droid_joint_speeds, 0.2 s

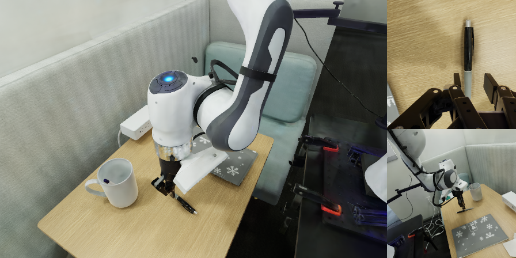R joints -8 39 21 -125 -44 160 70, 493 164 51, 0 0 -100, 37 93 0, 35. Camera 308 478 604, 29 -68 -67, -92 -39 0

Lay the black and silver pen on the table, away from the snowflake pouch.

[0.09, 0.13, -0.09, 0.08, -0.08, 0.05, 0.04, 0.59]
